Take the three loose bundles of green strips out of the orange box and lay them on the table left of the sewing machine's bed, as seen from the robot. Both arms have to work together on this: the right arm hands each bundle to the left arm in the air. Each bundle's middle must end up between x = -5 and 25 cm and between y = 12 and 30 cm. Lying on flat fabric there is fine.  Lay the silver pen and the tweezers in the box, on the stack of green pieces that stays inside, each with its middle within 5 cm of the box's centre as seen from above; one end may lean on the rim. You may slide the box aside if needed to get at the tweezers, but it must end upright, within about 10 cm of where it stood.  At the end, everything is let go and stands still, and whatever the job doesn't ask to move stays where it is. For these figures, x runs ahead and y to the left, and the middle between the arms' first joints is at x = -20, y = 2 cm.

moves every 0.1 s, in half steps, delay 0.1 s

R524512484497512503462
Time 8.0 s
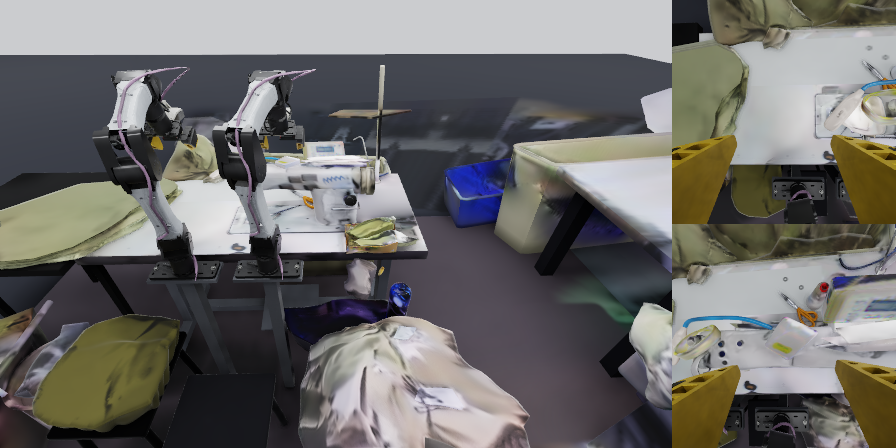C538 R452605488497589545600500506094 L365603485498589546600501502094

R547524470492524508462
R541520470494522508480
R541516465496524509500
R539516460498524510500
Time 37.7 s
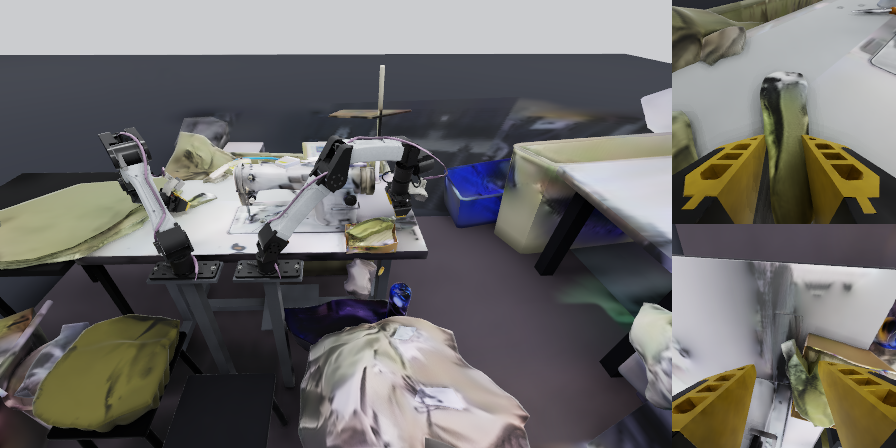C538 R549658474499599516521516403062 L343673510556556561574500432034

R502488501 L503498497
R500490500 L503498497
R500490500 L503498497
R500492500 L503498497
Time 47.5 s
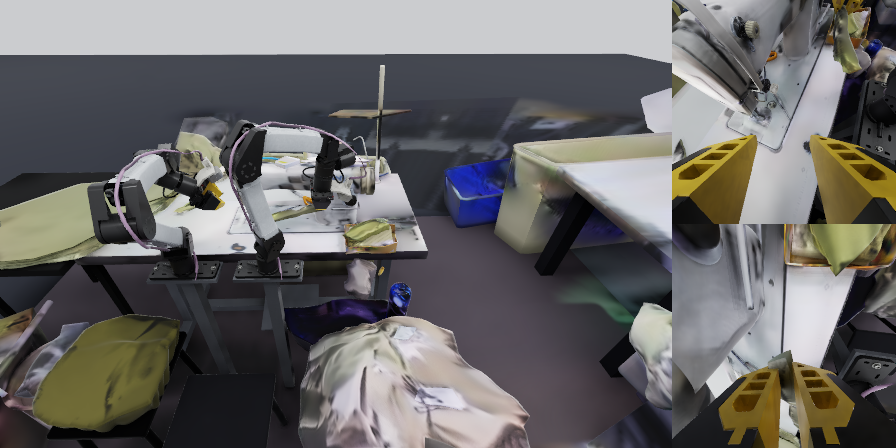C538 R478646461487598516517518403010 L406635458568565536539509409052

R426490486499512497500 L548478484509508504500
R438494487498510499500 L541480489510508502500
R433494485501512498500 L544476493512506498500
R429494483501514498500 L551476498512506497500
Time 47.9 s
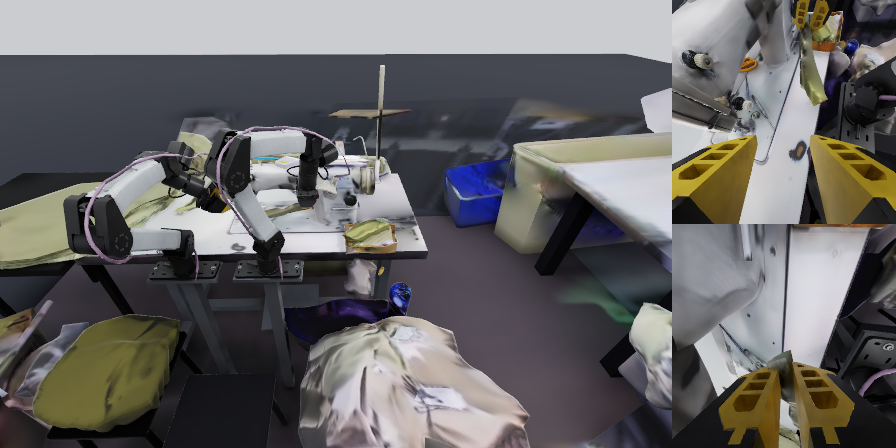C538 R469644460488598517515519403010 L413634453569565530533509406052

R439498485501510498500 L546476500514506497500
R442494484503512499500 L542488513515500495500
R448498484502514501500 L538500529513492495500
R442500484502510501500 L543506527514494493500
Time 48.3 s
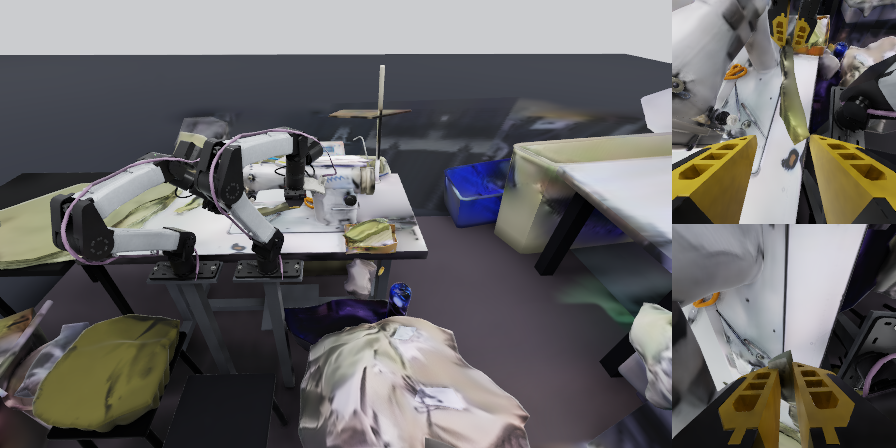C538 R458643459488597519515521403010 L421635449572566523524508403052

R462500486503512499500 L531492529516492494500
R471500486501512498500 L526488535516490494500
R475504487500512500500 L525490532516492494500
R473504486500508500500 L525496528513494495500
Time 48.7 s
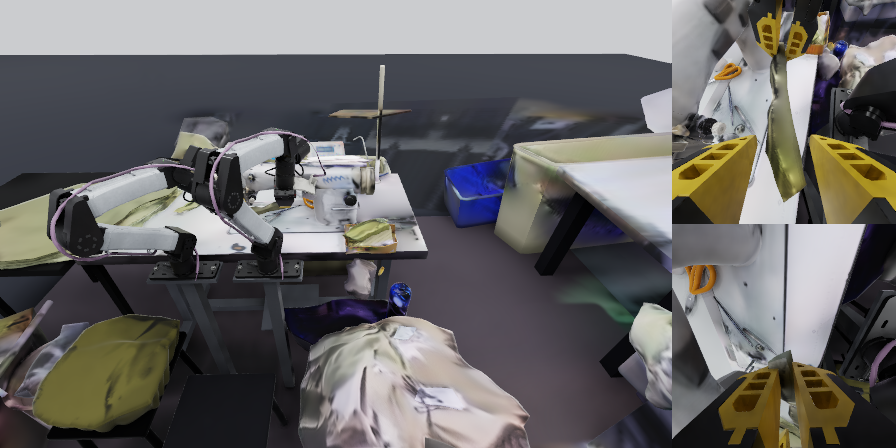C538 R452642458487597520514522403010 L424639450571566523525507403052

R478504486501508498500 L524496525511496494500
R481504488501508498500 L521490526514496493500
R483504489502508496500 L522488525515496491500
R484504487502508496500 L524488521514496493500
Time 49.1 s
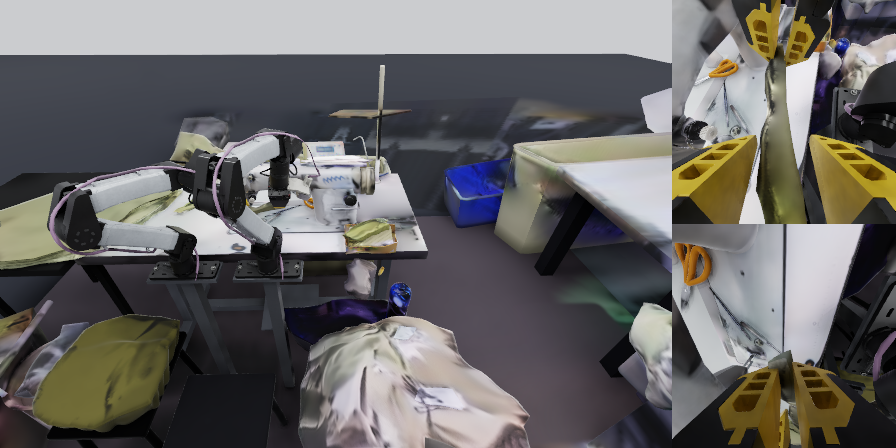C538 R448642458486597520513522403010 L426642451571567522525505403052

R486504487502508496500 L524488521514498493500
R489504489502508496500 L521484522514496493500
R498506490502508496500 L514482523514496493500
R501506492502508496500 L513476521515496491500
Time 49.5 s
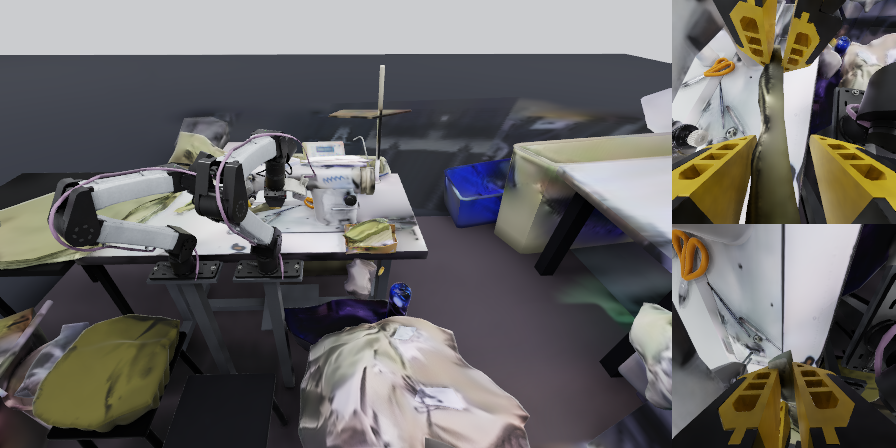C538 R446642457486597520513522403010 L428644451571567522525505403052

R503506493502506496500 L511476520515498491500
R502504494502506496500 L511476520515498491500
R502504494502504496500 L512476518514498493500
R502502496 L511478515514498493500
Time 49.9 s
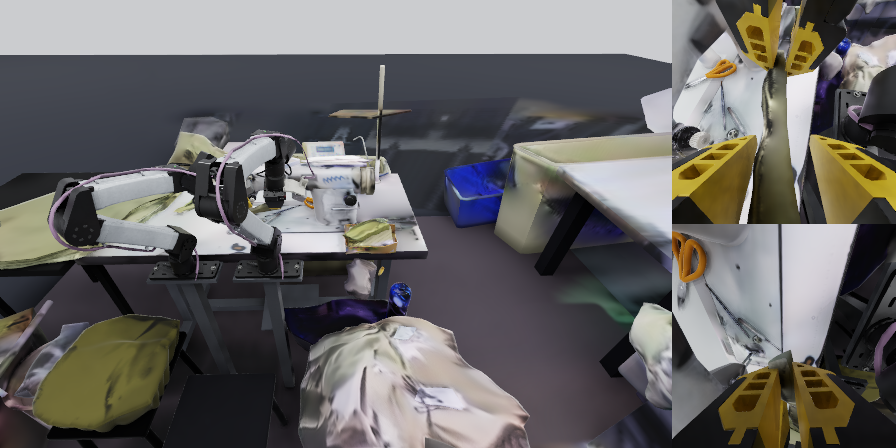C538 R446643456487597520511522403010 L429643452572566523526506404052

L506482511510498496500
L503488508506498496500
L501494503
hold
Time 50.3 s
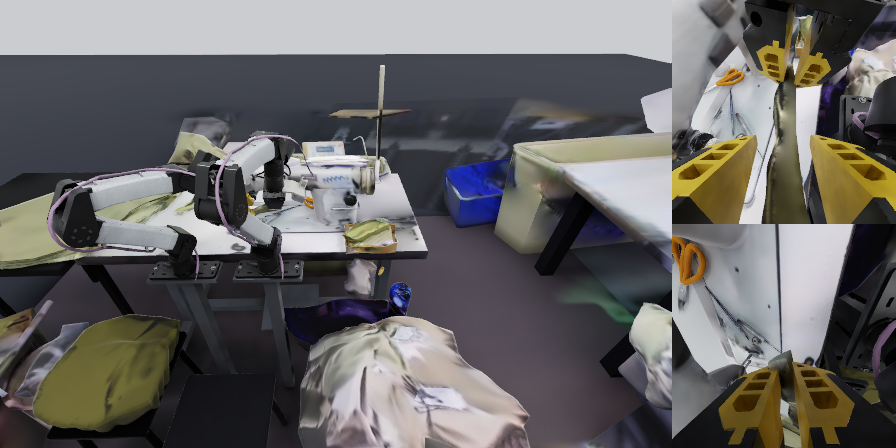C538 R446643456488597521510522403010 L429641453573563527527510404052

hold
hold
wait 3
L501500498500502500465
L500500500499500502465
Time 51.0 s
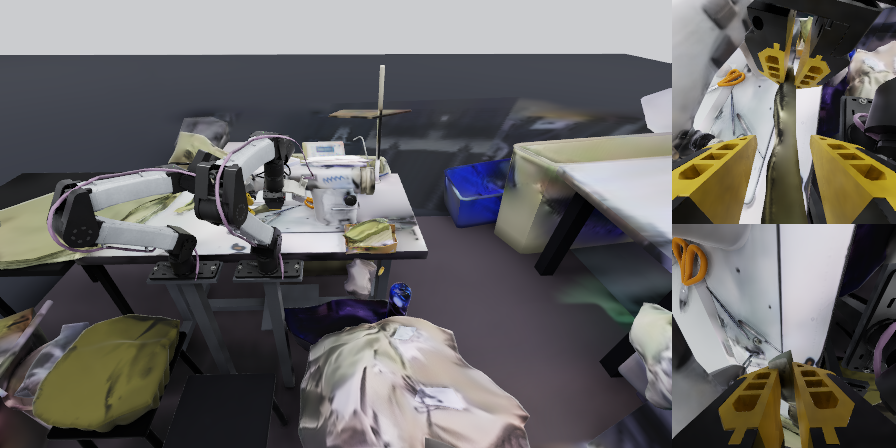C538 R446643456489597521510522403010 L429641453573563527527510404037

L500500500499500502481
L500500500500500500493
L500500500500500500493
L500500500500500500493
R501500498500502500540
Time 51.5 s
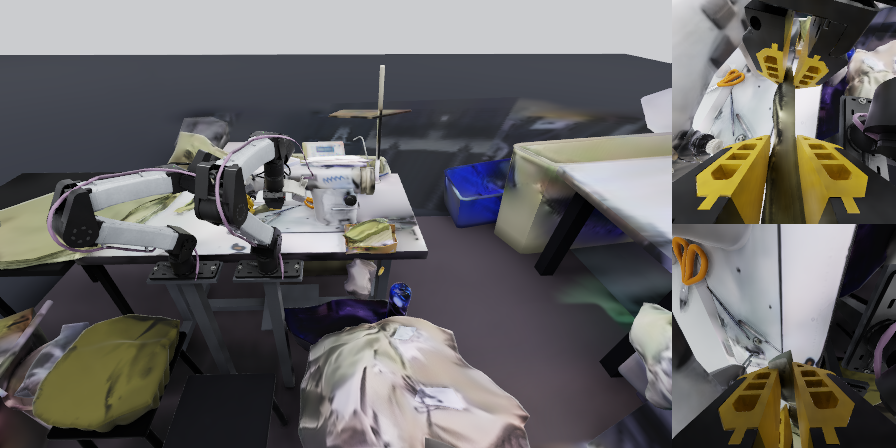C538 R446643456489597521511522403010 L429641453573563527527510404025

R501500498500502500540
R499500497500502500524
hold
hold
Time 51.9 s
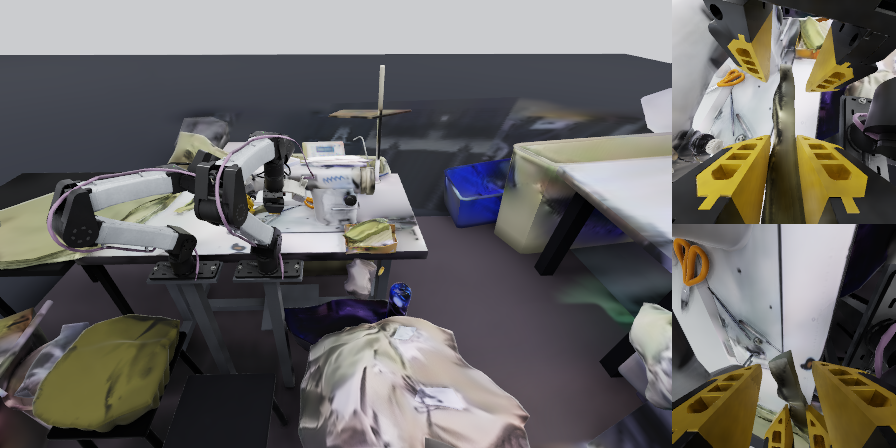C538 R446643456489597522510523403049 L429641453573563527527510404025

hold
R514488493496498500500 L480524496497498503490
R527472488493496501500 L460546492493496506490
R528468490496496500500 L462550488493498506504
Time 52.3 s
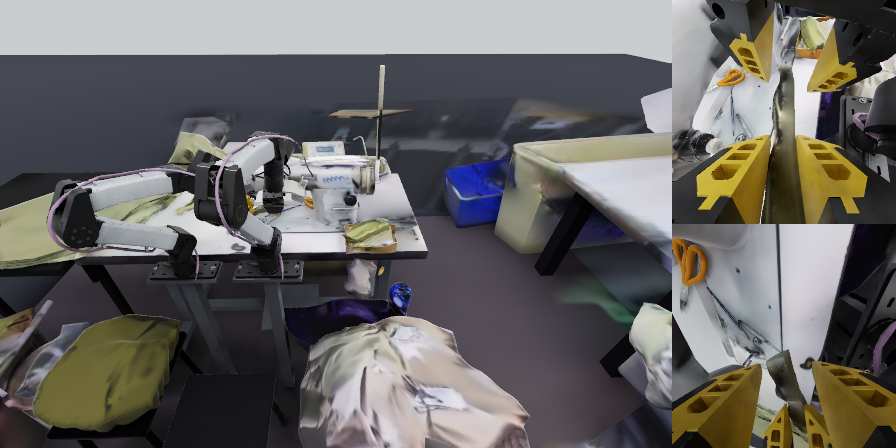C538 R447642455489597521508522403049 L427643454572564528529510405025

R544474504499490497500 L450554490491496511500
R557488509499484493500 L445546496493494512500
R552492511499486493500 L451538499493494510500
R561494515501482492500 L446540499493496510500
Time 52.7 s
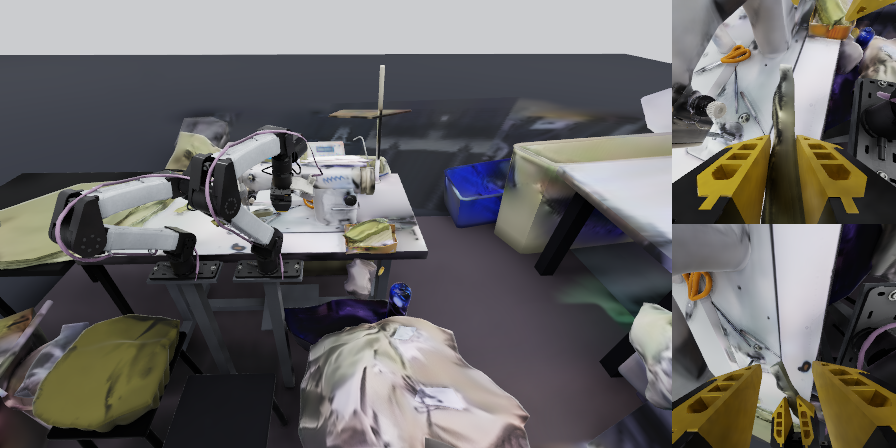C538 R455640455490598517507518402049 L418650456565569533537509408025

R570498514502480490500 L443538502495496511500
R590498514503482488500 L431540514495492511500
R593502518501478487500 L430542516496496509500
R569500516503478488500 L455532505498502506500
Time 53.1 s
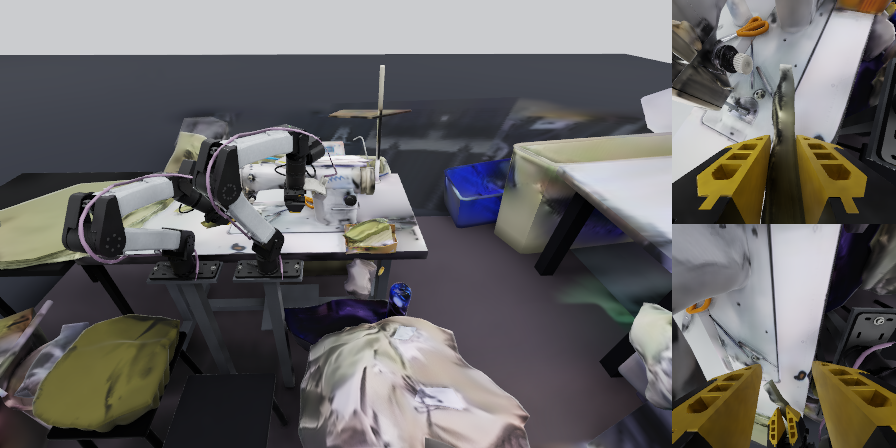C538 R465642455490599514512515402049 L406654460556574538546511412025

R568500514503478488500 L459528509501504503500
R571500511503480488500 L457524514506504501500
R567500511503484488500 L461520516
R571502513502484490500 L458520523510500498500
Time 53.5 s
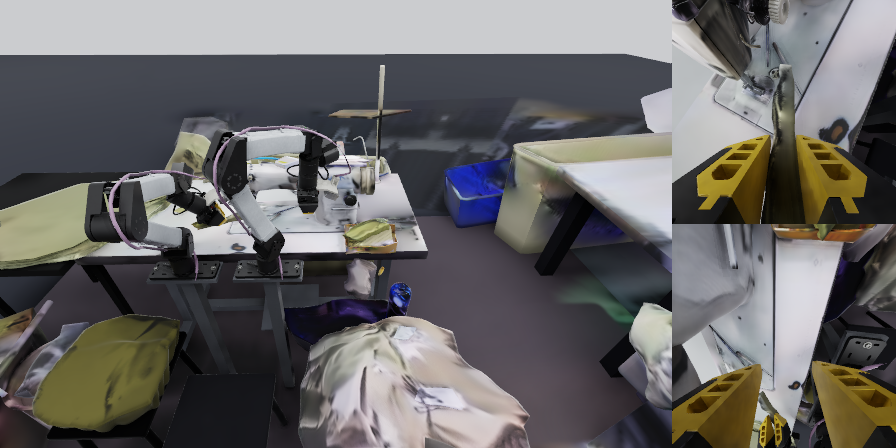C538 R474644456491599512518514403049 L396659464550576541551512415025

R573504512502484490500 L456516531514500497500
R569500512502486490500 L458512532515498495500
R574504510500484489500 L456512538515496495500
R577504509499482491500 L453510543517496492500
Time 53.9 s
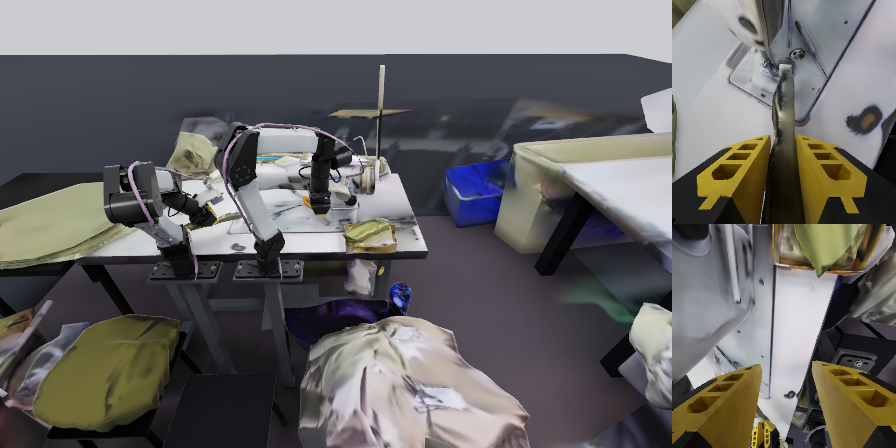C538 R482646456492599511524512404049 L388663469548576545555513418025

R570502508501486492500 L462504538517496492500
R576506506499486491500 L460500548515494489500
R578506505499484491500 L457492560516494487500
R567502507501486492500 L465486552515494489500
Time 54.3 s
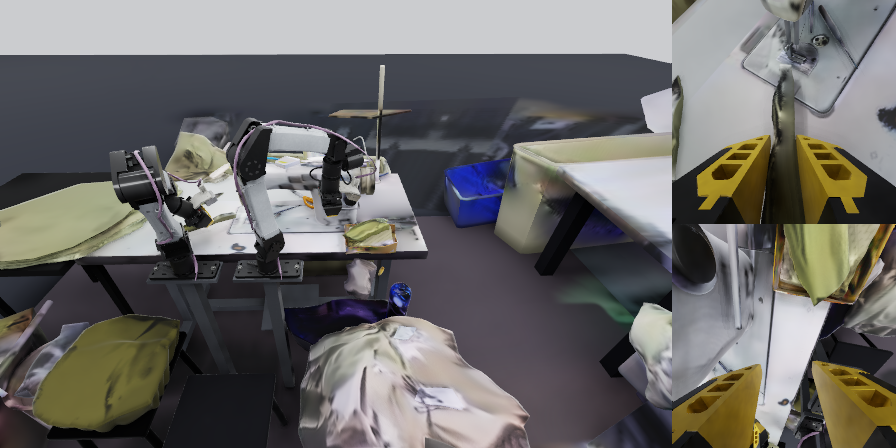C538 R492647457493599509528511405049 L380666474547574549562512422025

R573506507501486492500 L462486560514492487500
R578508505501484492500 L462488564511492483500
R568506505501488494500 L469490552509492484500
R572510504499486493500 L467490558508490482500
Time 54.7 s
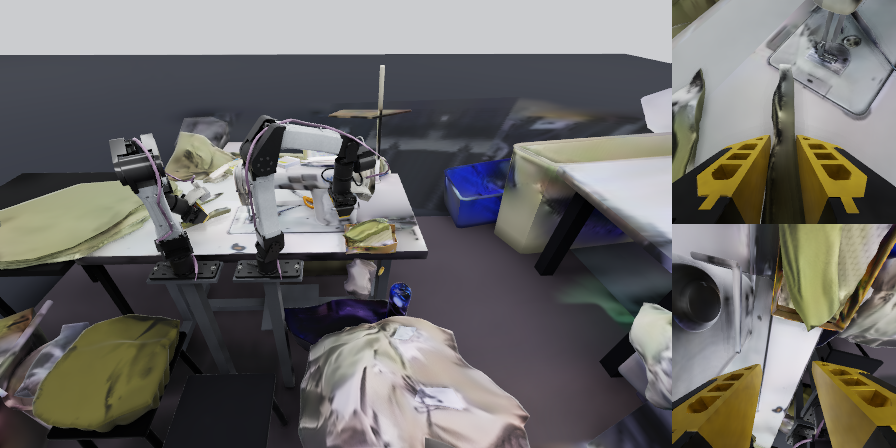C538 R501649457494599508533510406049 L373668483547571553566511426025

R573510503499484493500 L465490561505486478500
R564506503501486494500 L472492551502488479500
R566508502501488494500 L470494550503488482500
R560508502501488494500 L475494544503488482500
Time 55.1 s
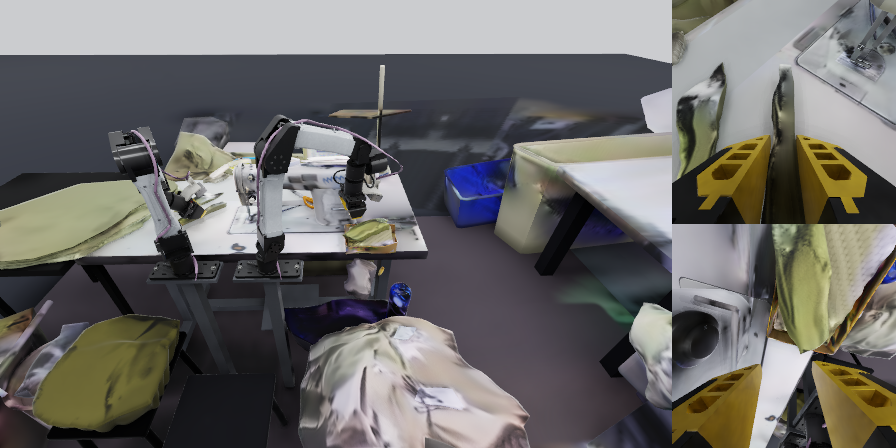C538 R509651458495600507537508408049 L368668490547568556571508430025

R562506502501488494500 L474498546502488481500
R550506500501490494500 L480496537501490483500
R546506500500492496500 L487502525502494486500
R543506501500492496500 L494508515502496486500
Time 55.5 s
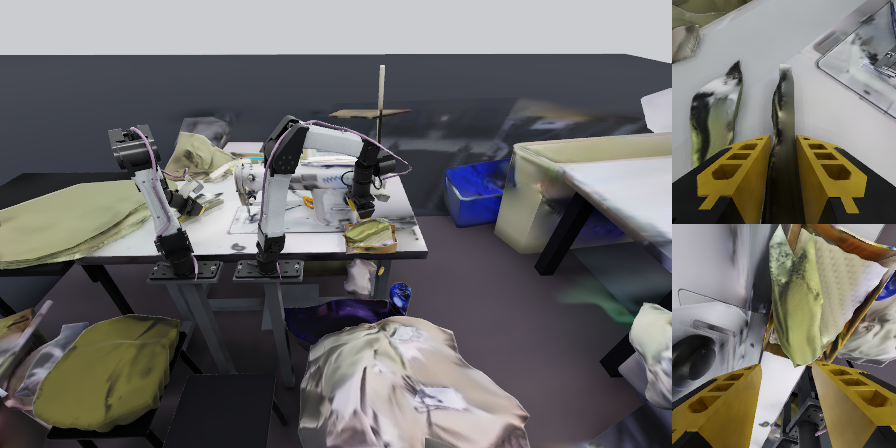C538 R515652458497600507541508409049 L364669496547567558575504434025

R543506501502492496500 L498512510501496487500
R538506499501494498500 L499512508501496487500
R536506498502494496500 L499508508503498488500
R535504500502494496500 L499510506502498490500
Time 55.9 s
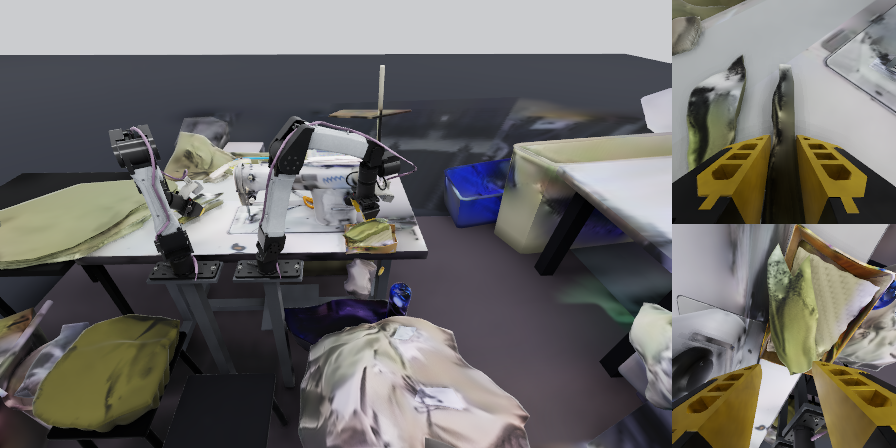C538 R519653458497600507543507410049 L363672498547567558576502435025

R535506500499494497500 L499510506502498490500
R535506500499494497500 L499506506502498490500
R529504499 L501504503502498490500
R519504497 L502500501502500490500
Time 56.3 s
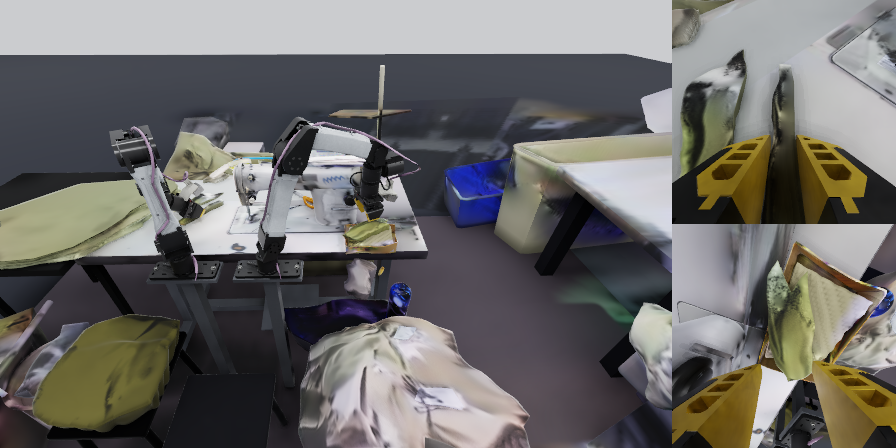C538 R522654459498600506545507411049 L362674498547567558577501436025

R517502496 L502496501504500491500
R515502495 L504496500502500490490
R515502495 L504496500502500490490
R515502495 L504496500502500490504
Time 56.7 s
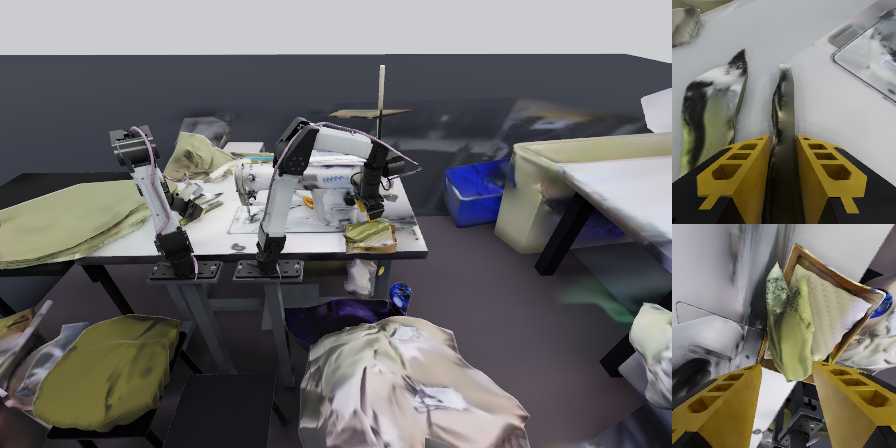C538 R522654459498600506545506411049 L362674499547566558577501436025

R512502497 L504498500501500492500
R507502499 L503498499
hold
hold
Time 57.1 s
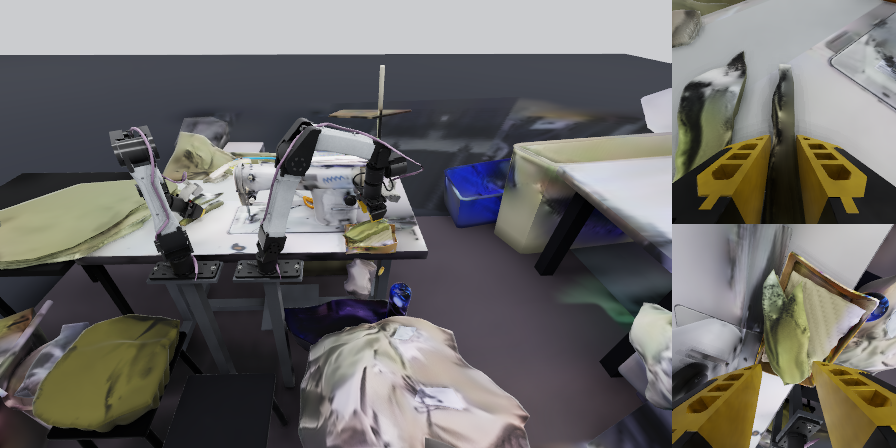C538 R524654458499600506546506411049 L363674498550564559577499436025

hold
hold
hold
R504512502 L500500500500500500520
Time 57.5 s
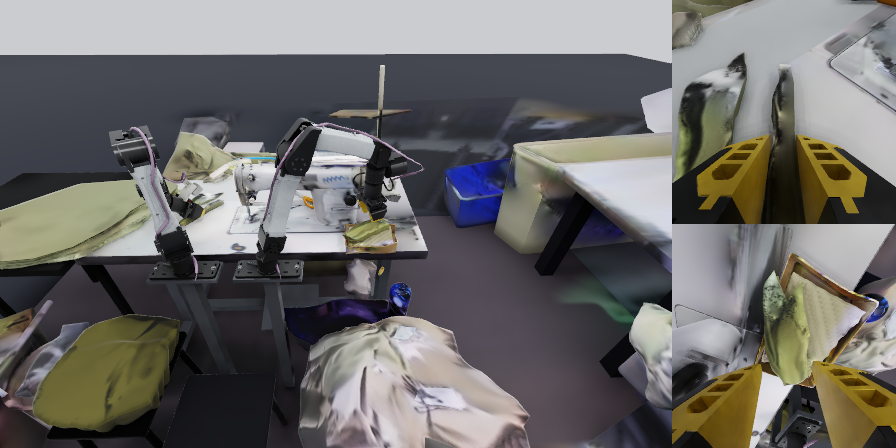C538 R524654458499600506546506411049 L363674498550564559577498436025

R510524502500498500500 L500500500500500500520
R517544501500494500500 L500500500500500500514
R522560499499490502500
R516564498499492502500 L500478485494500498500
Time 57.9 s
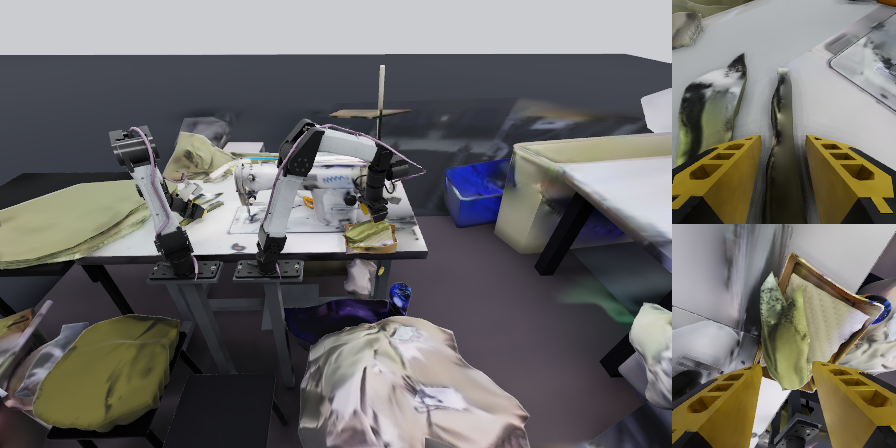C538 R526658458498600506548506412049 L363674498550563559577498436044

R508564497499492502500 L503456468488500493500
R501552498 L497434466492502494500
R500540500 L495426470
R500532500 L500436474
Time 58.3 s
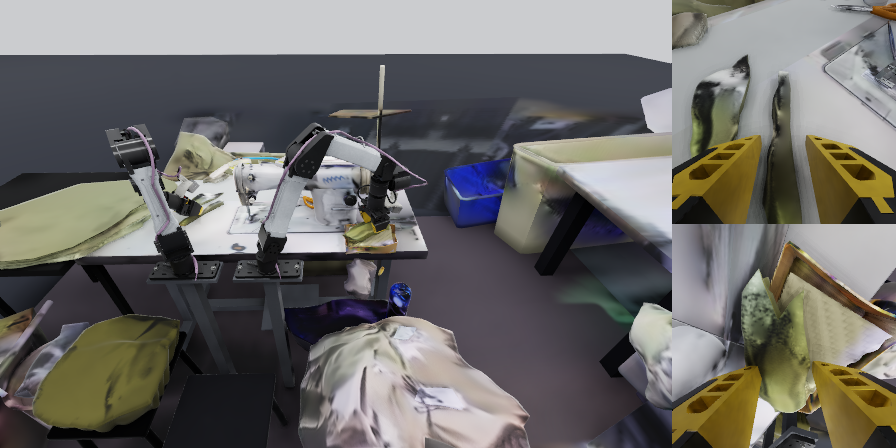C538 R527666458496600505550506414049 L360666496550564558578495438044

R498528499500500500500 L503452477498504499500
R496524498 L504462480500504500500
R494520498 L502464486
R491518496 L499466491505504504500
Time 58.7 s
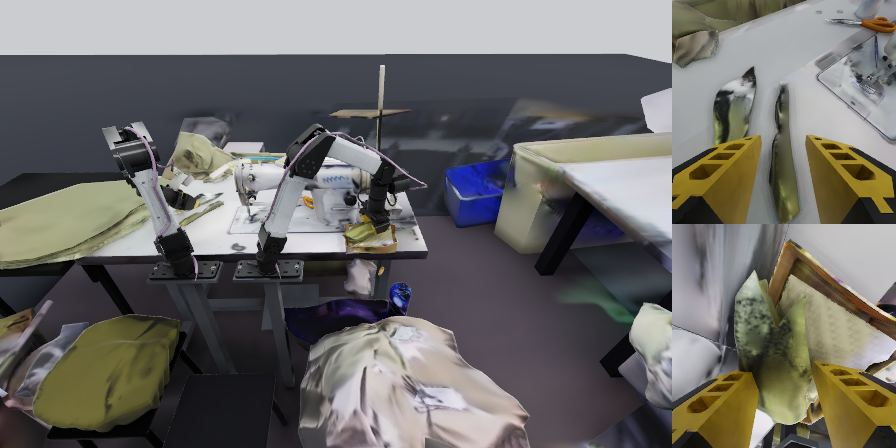C538 R528668458497600506550506414049 L359661494551564558578495438044

R491516496 L498468495505504504500
R491516496 L498470495507504505500
R493514497498500504500 L498470495507502505500
R493514497 L498470495507502505500
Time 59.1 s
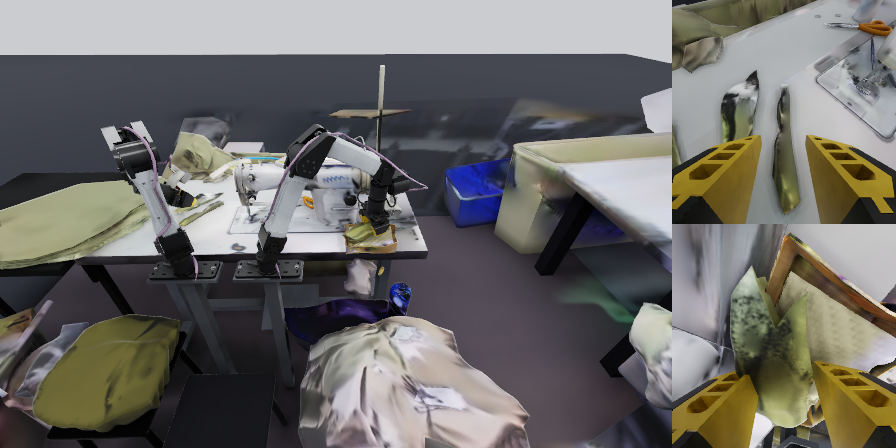C538 R527669458497600506550506414049 L358658494550564558578496437044

R493514497 L500474496505502504500
R493512497 L501478498505504504500
R493508497 L503484497
R493508497 L503486497
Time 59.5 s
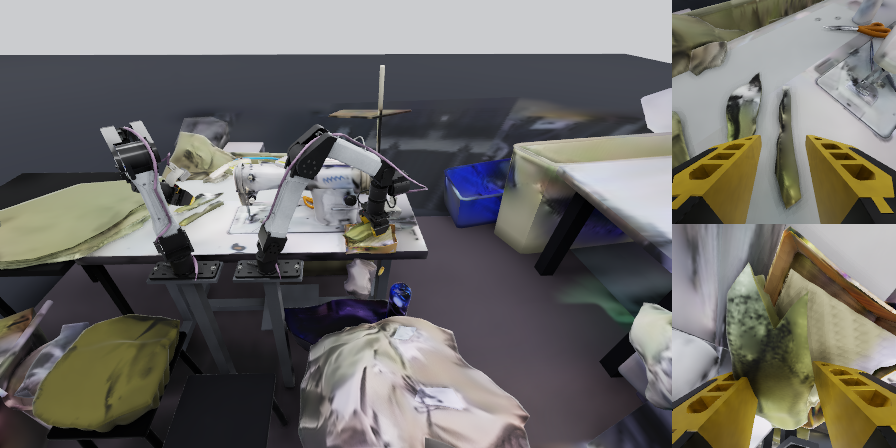C538 R527669458496600505550507414049 L358656494550564559578497437044

R493508497 L503488497
R494508498 L503488497
R498504499 L503488499
L501490498
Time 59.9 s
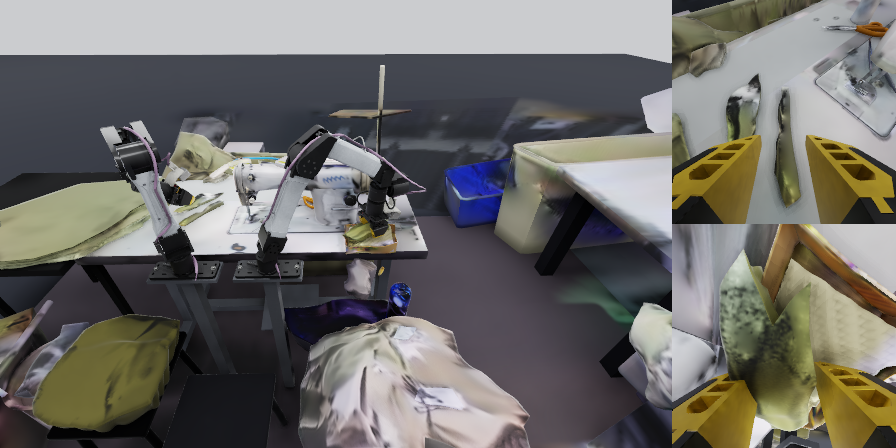C538 R526670457495600505550507414049 L358655494550564559577499436044

L500496500
hold
hold
R498500499500500500478
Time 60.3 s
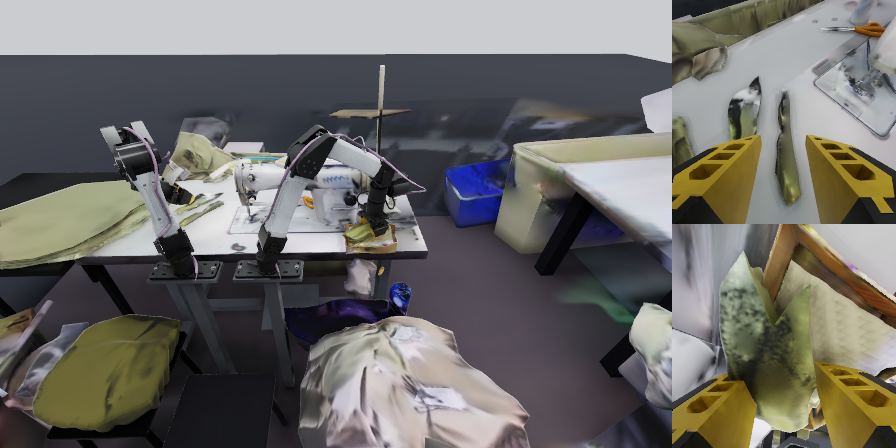C538 R526670458495600505550507414049 L358654494550564559577499436044

R498500499500500500478
R498500499500500500488
R500500500500500500492
R498500499500500500492
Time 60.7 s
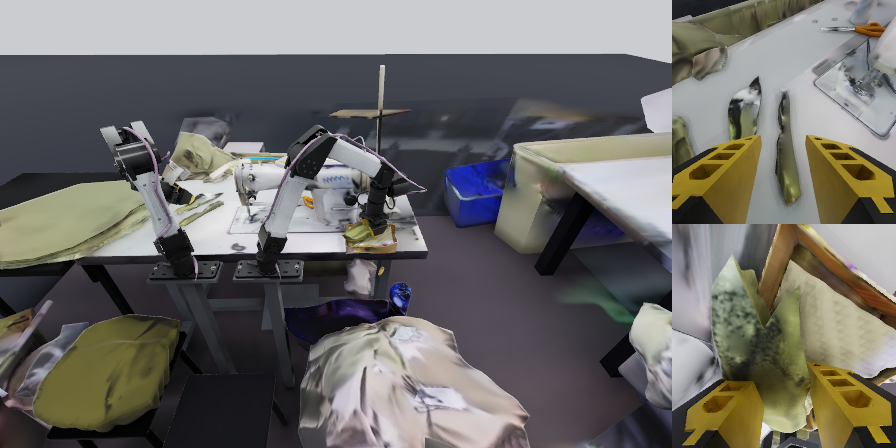C538 R526671457495600505550506414036 L358654494550564559577500436044

R498500499500500500492
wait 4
R491472496498500504490 L523494482498502499530
R483446495497500507490 L548488464496506498530
R481436494497500507490 L555488458494508498516
R478422495502506501490 L568490446493510497500
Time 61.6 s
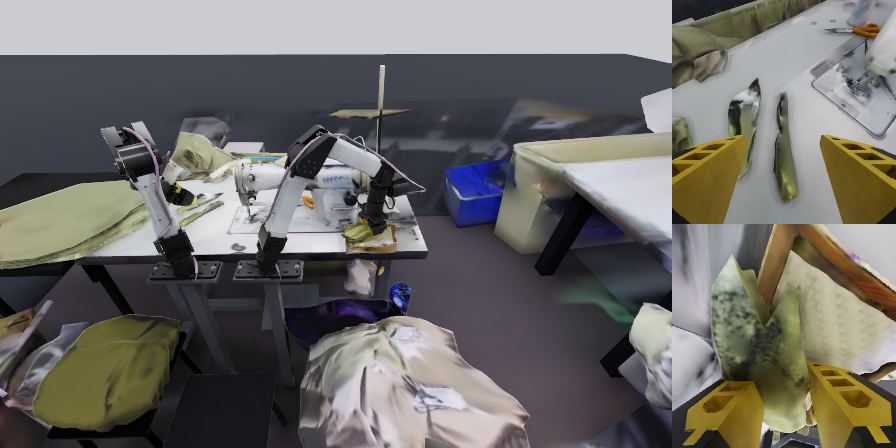C538 R525668457492600503550507414036 L361651491549563560576501435073

R475414498507510494490 L576494443493512497500
R480422500508510492490 L567502450493510497500
R461430499508514492490 L568496448494512498500
R441444497509520495490 L570496447494512498500
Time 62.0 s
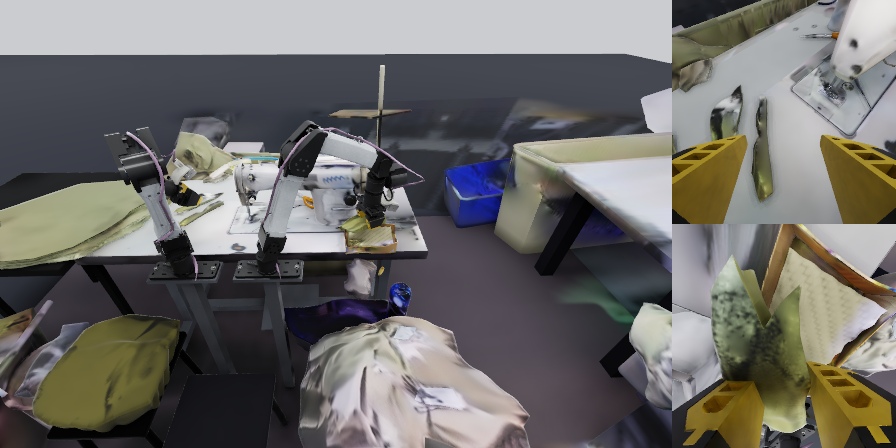C538 R522659456495600504548506413036 L369648485552563557573502432073

R444458498507518499490 L562502452493510497500
R442452504509518495490 L566498447492510499500
R437452510509518493490 L567498444490510498500
R441462510508514497490 L555504452490508498500
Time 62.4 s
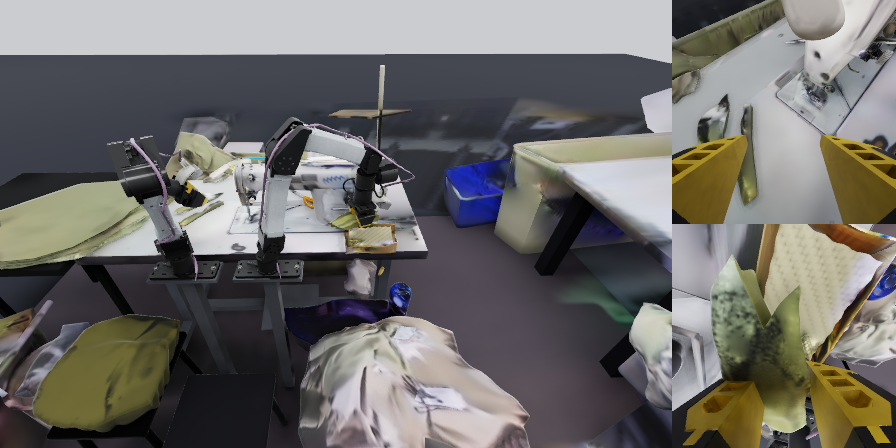C538 R512656453495600505541506409036 L379645479555563555568504427073

R439460511508514497490 L557504448490508498500
R434464511508514497490 L560506445490508498500
R439472511507510499490 L551510452489508500500
R432470512507510499490 L553506451490508502500
